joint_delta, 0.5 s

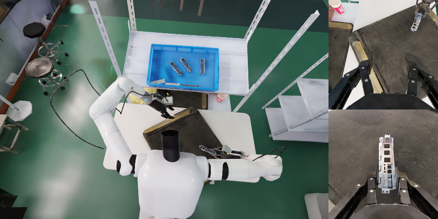R joints 61 -13 -95 38 -1 -87 -56, 215 -325 86, 27 74 -62, 93 -36 -2, 32. L joints -129 55 73 -71 59 86 -44, 396 -7 327, 1 -66 -75, -100 -3 2, 60. Camera -169 45 1423, 48 1 -88, 6 -100 2

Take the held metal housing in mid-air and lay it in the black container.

R452481500474540502481468 L500500500500500500500501
